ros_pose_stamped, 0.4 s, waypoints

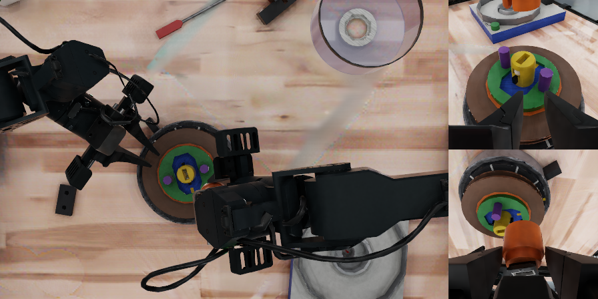R -63 13 180, -6 49 -87, -99 -12 0, 43. L -6 118 123, -50 -71 -49, -82 57 -1, 16. Camera 4 6 856, 0 0 -100, 1 -100 0
right_pose: {position: {x: -0.0632, y: 0.0131, z: 0.1803}, orientation: {x: -0.723, y: 0.641, z: 0.195, w: 0.169}}
right_gripper: {position: 0.0429}
left_pose: {position: {x: -0.0062, y: 0.1183, z: 0.1229}, orientation: {x: 0.398, y: -0.767, z: 0.235, w: 0.445}}
left_gripper: {position: 0.0158}

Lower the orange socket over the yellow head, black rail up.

right_pose: {position: {x: -0.0330, y: 0.0599, z: 0.1518}, orientation: {x: -0.707, y: 0.658, z: 0.192, w: 0.175}}
right_gripper: {position: 0.0000}
left_pose: {position: {x: -0.0061, y: 0.1183, z: 0.1229}, orientation: {x: 0.398, y: -0.768, z: 0.235, w: 0.444}}
left_gripper: {position: 0.0165}
